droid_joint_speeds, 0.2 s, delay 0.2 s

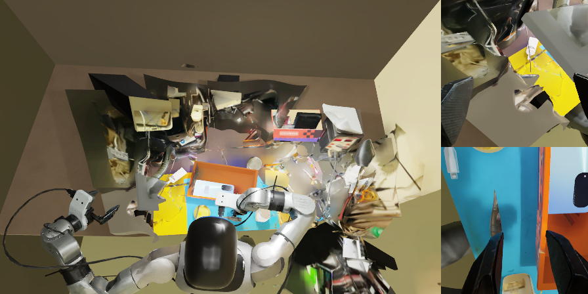R joints -74 -51 65 -34 83 75 -6, 199 -54 79, 8 26 -96, 99 -13 5, 35. L joints 56 69 90 -4 -47 43 -83, 160 348 261, 70 -42 -58, -48 -88 5, 82. Camera -12 -14 1113, 40 2 -92, 5 -100 0

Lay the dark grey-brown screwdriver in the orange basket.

[0.09, -0.08, 0.01, -0.14, 0.15, 0.00, -0.23, 0.57, 0.00, 0.00, 0.00, 0.00, 0.00, 0.00, 0.00, 0.00]
